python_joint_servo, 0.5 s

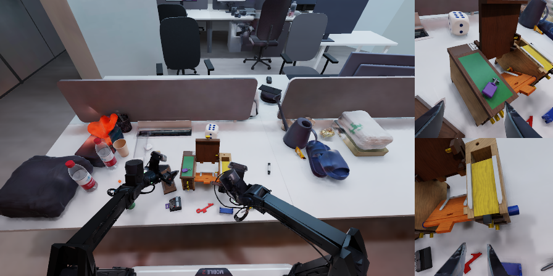R joints 44 86 68 -33 23 50, 335 -70 170, 67 13 -73, -13 -95 -29, 22. L joints -4 80 52 0 35 6, 400 176 188, 66 -62 -42, -60 -77 21, 64. Camera -57 29 865, 69 -2 -72, -2 -100 1
right.servo_j([0.774, 1.503, 1.186, -0.570, 0.408, 0.873])
right.gripper.move(0.022)
left.servo_j([-0.062, 1.399, 0.903, -0.002, 0.608, 0.107])
left.gripper.move(0.064)

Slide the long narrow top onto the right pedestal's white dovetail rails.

right.servo_j([0.773, 1.335, 1.057, -0.429, 0.250, 1.138])
right.gripper.move(0.044)
left.servo_j([-0.050, 1.583, 1.219, -0.378, 0.419, -0.057])
left.gripper.move(0.080)
